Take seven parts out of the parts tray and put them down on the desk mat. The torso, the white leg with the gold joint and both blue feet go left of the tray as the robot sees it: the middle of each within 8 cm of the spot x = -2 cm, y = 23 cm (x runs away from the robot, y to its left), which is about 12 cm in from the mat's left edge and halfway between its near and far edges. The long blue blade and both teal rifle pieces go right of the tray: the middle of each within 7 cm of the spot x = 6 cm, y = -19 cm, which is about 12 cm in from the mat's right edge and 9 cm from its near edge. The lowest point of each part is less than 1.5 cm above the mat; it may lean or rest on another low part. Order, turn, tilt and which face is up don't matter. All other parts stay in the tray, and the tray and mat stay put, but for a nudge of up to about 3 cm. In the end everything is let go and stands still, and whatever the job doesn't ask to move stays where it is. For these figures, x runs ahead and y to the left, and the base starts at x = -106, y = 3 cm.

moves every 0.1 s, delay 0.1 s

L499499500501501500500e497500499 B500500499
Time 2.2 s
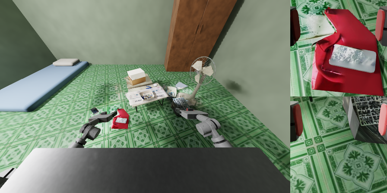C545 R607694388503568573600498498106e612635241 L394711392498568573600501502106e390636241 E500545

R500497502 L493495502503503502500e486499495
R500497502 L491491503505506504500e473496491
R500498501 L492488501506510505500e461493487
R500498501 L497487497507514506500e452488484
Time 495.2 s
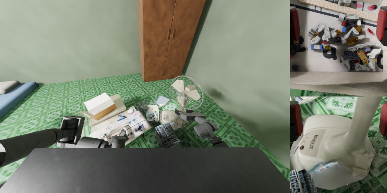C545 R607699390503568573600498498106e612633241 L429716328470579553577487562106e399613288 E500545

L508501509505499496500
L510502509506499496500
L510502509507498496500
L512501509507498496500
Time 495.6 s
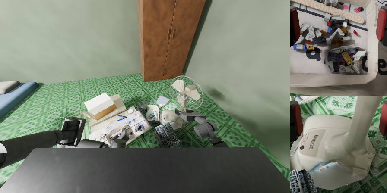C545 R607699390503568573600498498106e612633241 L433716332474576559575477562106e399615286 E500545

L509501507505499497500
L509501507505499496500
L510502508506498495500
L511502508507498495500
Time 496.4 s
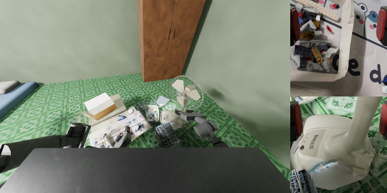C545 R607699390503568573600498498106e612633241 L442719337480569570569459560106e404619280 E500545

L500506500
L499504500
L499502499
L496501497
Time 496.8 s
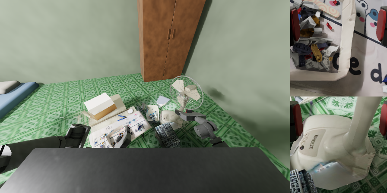C545 R607699390503568573600498498106e612633241 L442720337480568571568458560106e403620279 E500545

L493500496
L493500496
L494500497
L495500497
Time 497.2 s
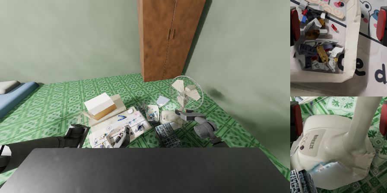C545 R607699390503568573600498498106e612633241 L439721336481568571568458560106e401620279 E500545

L496500498499501499500
L499501498497502497500
L500501498495502496500
L501501498494503496500
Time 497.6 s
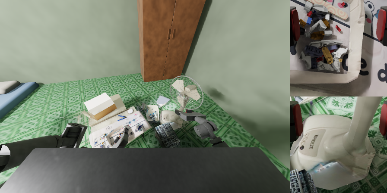C545 R607699390503568573600498498106e612633241 L438721335484571569568458560106e396619280 E500545

L503501497494504495500e473491507
L503501496495504495500e475492504
L502501495495503496500
L500501494496502497500
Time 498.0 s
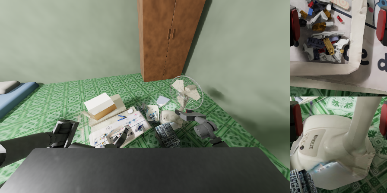C545 R607699390503568573600498498106e612633241 L439721333492577563568458560106e386615283 E500545

L501501493497502497500
L500500493497501497500
L499500494498501498500
L499500496
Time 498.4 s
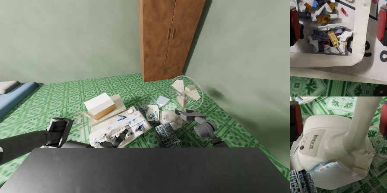C545 R607699390503568573600498498106e612633241 L439722330497580560568458560106e381612285 E500545

L499500498
L501499501
L502498503
L501493503499499501500
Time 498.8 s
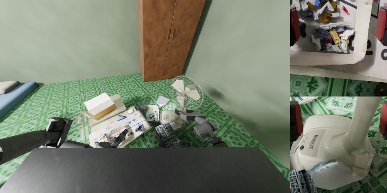C545 R607699390503568573600498498106e612633241 L439721330498580559568458560106e380612285 E500545

L500488503499498501500
L500492502
L495497498497497506500
L490498494495495511500
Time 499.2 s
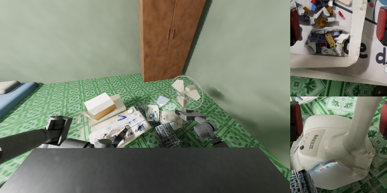C545 R607699390503568573600498498106e612633241 L439718331494581558568461562106e382611286 E500545

L494499494497497506500
L494499495497497506500
L491498494496496509500
L491498494497496508500
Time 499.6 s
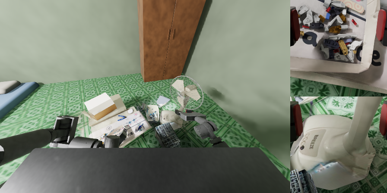C545 R607699390503568573600498498106e612633241 L435717329480583553568473568106e392612288 E500545

L493499495497496507500
L492499496497496508500
L494499495497496507500
L495499496498496505500
